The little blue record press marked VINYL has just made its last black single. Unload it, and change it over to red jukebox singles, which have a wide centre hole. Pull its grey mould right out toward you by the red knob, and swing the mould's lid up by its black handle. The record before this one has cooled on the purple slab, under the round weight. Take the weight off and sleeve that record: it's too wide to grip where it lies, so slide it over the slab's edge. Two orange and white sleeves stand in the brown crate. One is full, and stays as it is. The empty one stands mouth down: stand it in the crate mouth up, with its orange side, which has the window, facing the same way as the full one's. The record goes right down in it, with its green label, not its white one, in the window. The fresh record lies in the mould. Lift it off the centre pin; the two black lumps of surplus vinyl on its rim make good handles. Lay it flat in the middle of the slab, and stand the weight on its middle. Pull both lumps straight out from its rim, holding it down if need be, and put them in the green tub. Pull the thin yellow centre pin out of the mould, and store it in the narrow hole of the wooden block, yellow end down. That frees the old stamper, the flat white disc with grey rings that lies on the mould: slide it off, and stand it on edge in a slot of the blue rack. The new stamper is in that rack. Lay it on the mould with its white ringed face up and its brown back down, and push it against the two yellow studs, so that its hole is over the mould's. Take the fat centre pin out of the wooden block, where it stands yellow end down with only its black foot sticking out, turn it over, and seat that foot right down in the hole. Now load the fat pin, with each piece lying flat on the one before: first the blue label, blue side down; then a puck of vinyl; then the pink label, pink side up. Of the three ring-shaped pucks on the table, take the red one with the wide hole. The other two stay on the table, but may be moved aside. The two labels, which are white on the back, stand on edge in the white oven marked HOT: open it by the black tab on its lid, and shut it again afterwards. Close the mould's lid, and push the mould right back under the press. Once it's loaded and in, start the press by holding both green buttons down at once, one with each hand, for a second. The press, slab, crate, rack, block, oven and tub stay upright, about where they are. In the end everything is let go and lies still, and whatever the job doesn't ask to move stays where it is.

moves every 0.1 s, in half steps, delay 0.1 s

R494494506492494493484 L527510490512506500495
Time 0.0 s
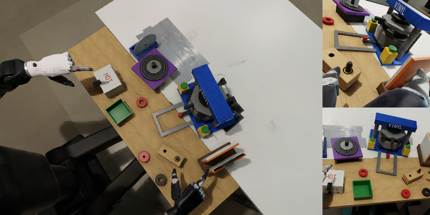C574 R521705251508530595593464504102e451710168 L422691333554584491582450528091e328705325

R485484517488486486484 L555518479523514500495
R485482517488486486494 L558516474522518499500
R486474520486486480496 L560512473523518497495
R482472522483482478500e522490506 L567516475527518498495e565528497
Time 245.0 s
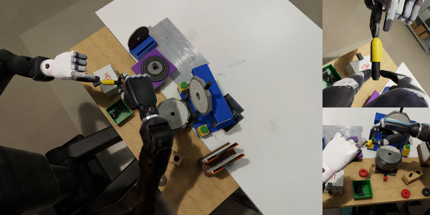C574 R463662316426548546512442581011e480681226 L448656316591538485534409477031e347691349

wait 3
L505500499501498503500
L511500497501498505500
L515494495501498505500
L516492493502498504500
L517496491e528516491
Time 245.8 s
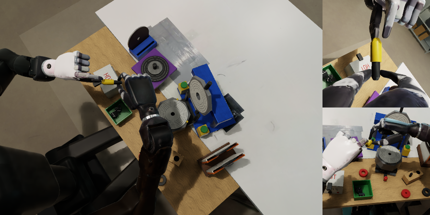C574 R463662316426548546512442581011e479681227 L450657316590542487539411476031e350691349

L517500494e524524487
L516502496
L516504500
L514504499
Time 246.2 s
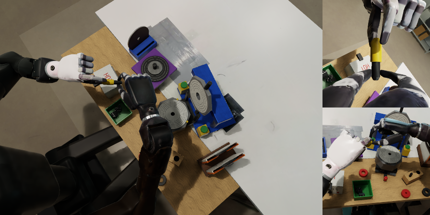C574 R463662316426548546512442581011e479681227 L453657315590542487538411476031e354694348

L514504497
L511504497
L507502497
hold
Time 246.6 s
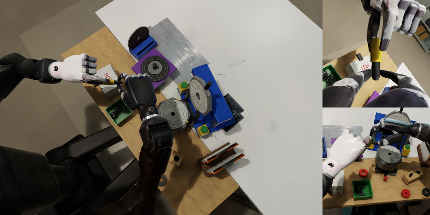C574 R463662316426548546512442581011e479681227 L455658315590542487538411476031e356695347

L503500499500500500467
L502500501500500500467
L502500501500500500491
L500500500500500500491
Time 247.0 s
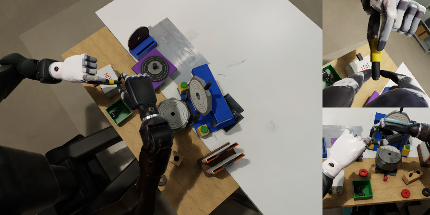C574 R463662316426548546513442581011e479681227 L455658315590542487538411476015e356695347

L500500500500500500491
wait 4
R500500500500500500528
R500500500500500500528
R500500500500500500517
R500500500500500500505
hold
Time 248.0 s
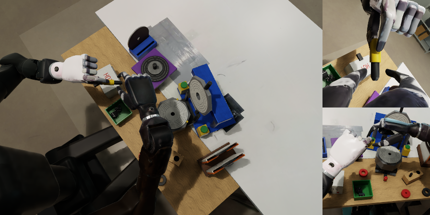C574 R463662316426548546513442581027e480681226 L455658314590542487538411476015e356695347

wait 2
R522488487
R542474476
R550472455
R546476439502504501500
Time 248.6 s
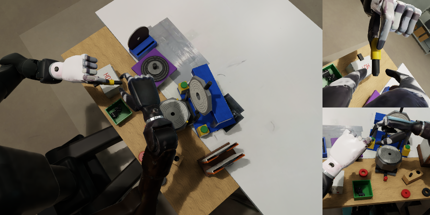C574 R468658313424547545513442581027e482680224 L455658314590542487538411476015e357695347

R531488425 L516512496497498510491
R518502420502504501500 L533526492494496522491
R512508421502504501500 L540528487493496524491
R511512420 L541522485492496521491e561520483
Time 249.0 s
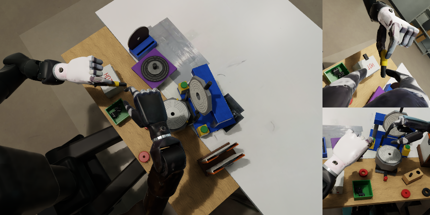C574 R470655299424545547513440579027e484681213 L460663314584552488550416480015e362696347

R510510417499504502500 L541524485493496524491e565522476
R512510418e506510415 L543522486492496521491
R512510418e507502411 L542520488492496521491
R514510418497504498500 L544524489491496523491
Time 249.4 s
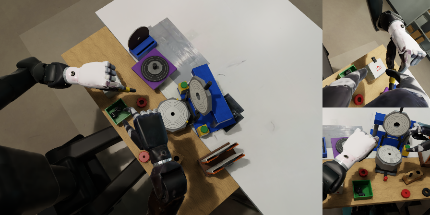C574 R470656284424544548514439578027e485684200 L468669312574566488564425486015e373698344

R512510421495504497500 L543524486494496522491e565514469
R511508420495502497500 L543524486494496522491e569520459
R509508419493500496500 L544524485491496523491
R510508422493502496500e500480414 L543524486491496523491
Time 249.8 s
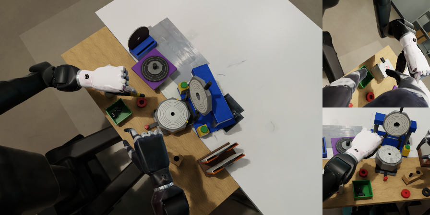C574 R471656272424545547513440579027e485684189 L475675310564576487576435491015e383699340

R508506451495502497500e500480437 L550528486491496527491e571500463
R509506477495504497500 L557536483490494532491e581498455
R504504493 L541520482493498519491
L541518482493498519491
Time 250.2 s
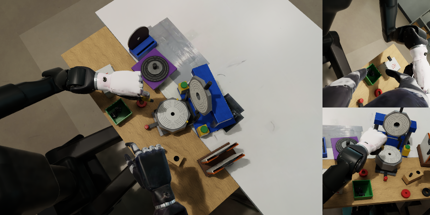C574 R472656264426548546513442581027e485681179 L485682308548587484587452497015e397698333

L550534486491494530491
L540524487494496522491e552488468
L543520483494498522491e554486465
L549532485490496529491
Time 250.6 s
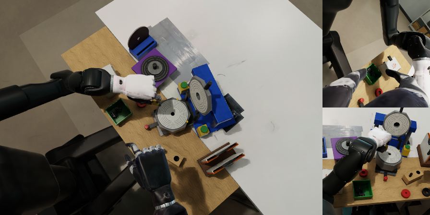C574 R472656263426548546513442581027e485681179 L492688307533593481594467502015e407695329

L540524487494496522491
L534516486496498519491
L533522487495496520491
L535524488493496519491
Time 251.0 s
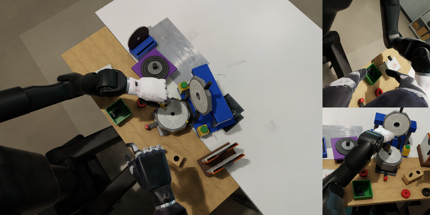C574 R472656263426548546513443581027e485681179 L499694305518596479598483507015e414691325

L529516487495498516491
Re502492492 L522512490497498512491
Re502492492 L518510490497498510491
L513510489497500510491
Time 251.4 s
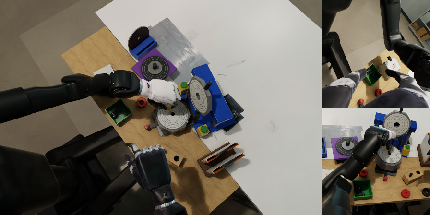C574 R472657263425548546513443581027e485680178 L504697304510597477599492509015e420687322

L512510491497500510491
L511508493498500508491
L512508491498500508491
L512508491498500508491
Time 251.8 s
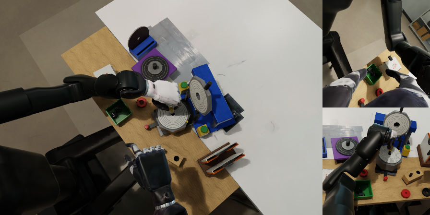C574 R472657263426548546513443581027e486680178 L506699304506597475599497511015e422685321

L507504492
L502500492
L500500496
L500500496
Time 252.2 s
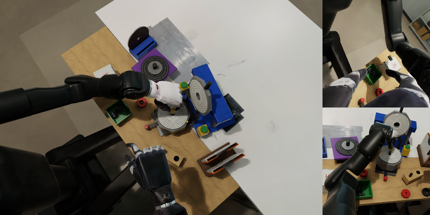C574 R472657263426548546513443581027e486680178 L507700303503597475599500511015e424684320

L499500495
L499500495
L500500496
hold
hold
hold
hold
L499500502
L499502502
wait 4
L498500503
hold
L499504502
L500508500
L500508500
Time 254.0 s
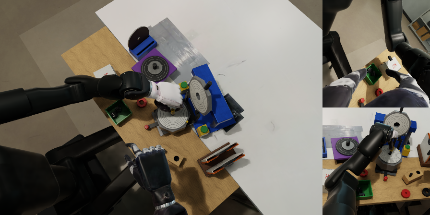C574 R472657263426548546513443581027e486680178 L507700303503597474599500510015e424684320

L500508500
L502510501
L501510503
L499510502
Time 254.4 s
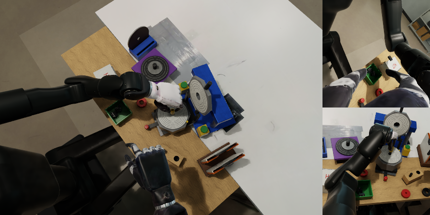C574 R472657263426548546513443581027e486680178 L507702303502597474599500510015e423685320

L500510500
L500514500
L502516501
L502516501
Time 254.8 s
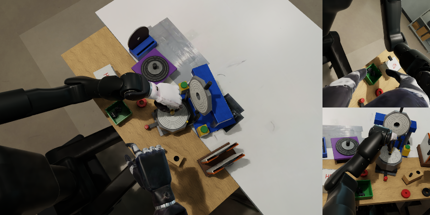C574 R472657263426548546513443581027e486680178 L507704303503597474599500510015e422686320

L500516500
L501516498
L501516498
L501510498
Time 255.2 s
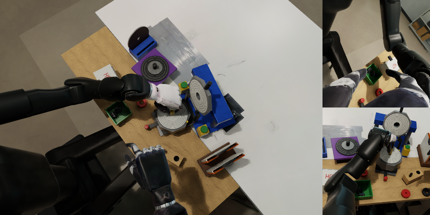C574 R472657263426548546513443581027e486680178 L507706303503597474599500510015e422687319

L501506498
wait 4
L501504498
L499506497
L498506499500500500527
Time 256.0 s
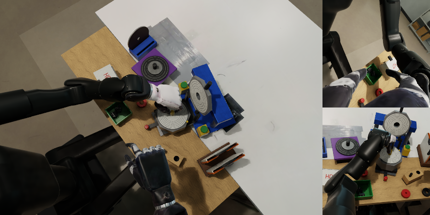C574 R472657263426548546513443581028e486680178 L507707303503597474599500510015e422687319

L498504499500500500527
L499504497500500500516
hold
hold
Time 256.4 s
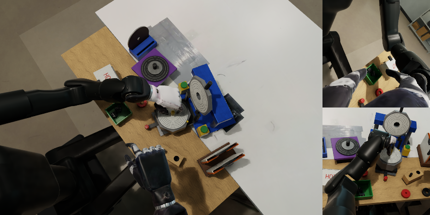C574 R472657263426548546513443581028e486680178 L507708303503597474599500510031e422688319

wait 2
L498474511
L497450517
L493446519508508491500
L489452526515512483500
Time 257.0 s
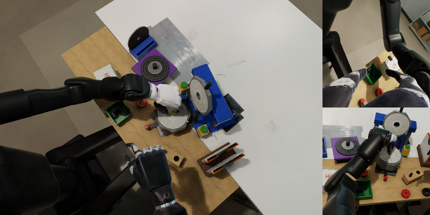C574 R472657263426548546513443581028e486680178 L507702304504597476600497508031e421687321

L476484525518516481496
L467508524522518478500
L455530520522518478500
L449538519522516478500
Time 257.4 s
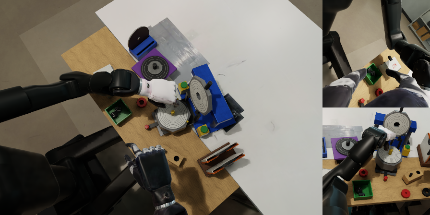C574 R472657263426548546513443581028e486680178 L502699307518598489598481494031e413690327

L441542513524512479494e416546536
L434542509524512479494e411544533
L424536506526510480494
L418532505527508481500
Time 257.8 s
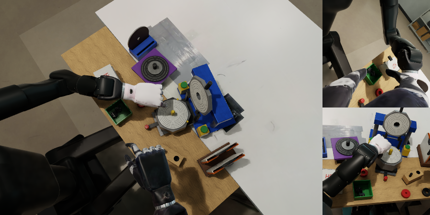C574 R472657263426548546513443581028e486680178 L491704309535594504592467481024e399698332

L444522499515506490500
L444518497515504490500
L434510498521504485500
L438512495516504489500
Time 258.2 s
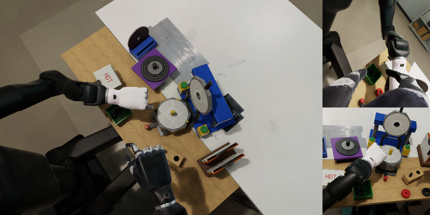C574 R472657263426548546513443581028e486680178 L482706309544589514588460474023e387703333

L433520495517504491494
L430512493521504485494
L433512490516504489500
L430520488515504490500
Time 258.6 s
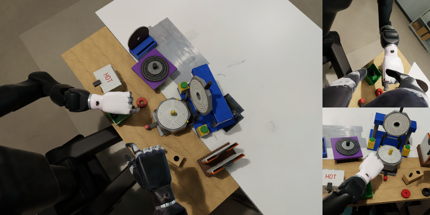C574 R472657263426548546513443581028e486680178 L468708307554581525583456465016e371708333

L426514491520504486500
L431516491517504491500
L428520492517504491496
L425516493521506485500
